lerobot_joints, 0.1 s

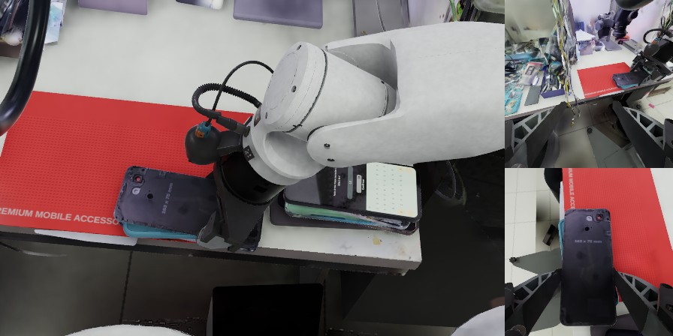R joints -14 -77 -19 -90 80 46 -5, 356 128 17, 9 36 -93, 97 -23 0, 75. L joints 123 -79 -153 -120 2 29 -83, 255 407 154, 74 -31 -59, -38 -92 1, 82. Camera -6 185 711, 51 -14 -85, -9 -99 12
{"right_j1.pos": -14.4, "right_j2.pos": -76.7, "right_j3.pos": -19.5, "right_j4.pos": -89.8, "right_j5.pos": 79.5, "right_j6.pos": 46.5, "right_j7.pos": -5.4, "right_grip.pos": 91, "left_j1.pos": 123.0, "left_j2.pos": -79.4, "left_j3.pos": -153.2, "left_j4.pos": -119.9, "left_j5.pos": 2.2, "left_j6.pos": 29.0, "left_j7.pos": -83.2, "left_grip.pos": 100}

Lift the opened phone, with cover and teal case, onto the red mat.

{"right_j1.pos": -14.5, "right_j2.pos": -77.0, "right_j3.pos": -19.7, "right_j4.pos": -89.6, "right_j5.pos": 79.2, "right_j6.pos": 46.2, "right_j7.pos": -5.2, "right_grip.pos": 42, "left_j1.pos": 123.0, "left_j2.pos": -79.4, "left_j3.pos": -153.2, "left_j4.pos": -119.9, "left_j5.pos": 2.2, "left_j6.pos": 29.0, "left_j7.pos": -83.2, "left_grip.pos": 100}
